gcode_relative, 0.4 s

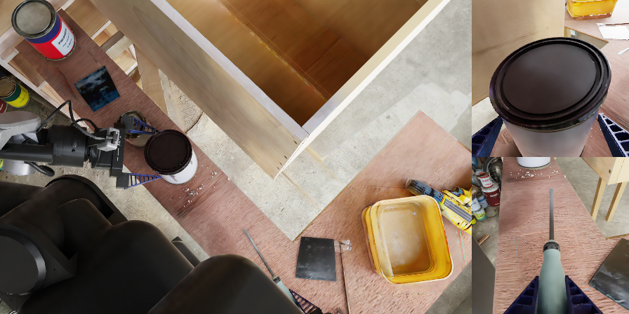R 148 -127 42, 18 89 -43, 98 -20 0, 27. L 160 306 104, 66 -67 -34, -71 -70 0, 99. Camera 152 42 985, 15 15 -98, 71 -70 0

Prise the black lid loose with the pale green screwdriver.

T1 G91 G1 X0.4 Y-5.2 Z-27.1 A-0.7 B-0.3 C0.3 S0.0
T2 G91 G1 X0.0 Y0.0 Z0.0 A0.0 B0.0 C0.0 S88.2
